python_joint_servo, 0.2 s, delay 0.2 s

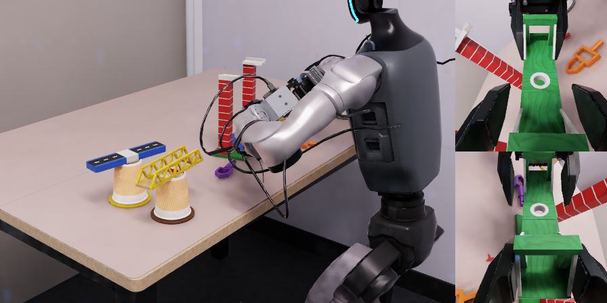R joints -36 -69 42 -13 12 -23 27, 257 -49 108, 27 88 -39, 71 9 69, 36. L joints -30 65 -40 -18 -11 -18 -19, 251 11 104, 32 -92 -21, -71 -9 -70, 60. Camera -489 1169 564, 55 -75 -37, -80 -60 1
right.servo_j([-0.625, -1.199, 0.727, -0.229, 0.216, -0.401, 0.467])
right.gripper.move(0.036)
left.servo_j([-0.523, 1.140, -0.705, -0.312, -0.185, -0.322, -0.338])
left.gripper.move(0.060)

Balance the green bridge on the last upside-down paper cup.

right.servo_j([-0.625, -1.200, 0.727, -0.229, 0.215, -0.401, 0.467])
right.gripper.move(0.024)
left.servo_j([-0.380, 1.344, -0.620, -0.292, -0.274, -0.534, -0.322])
left.gripper.move(0.062)
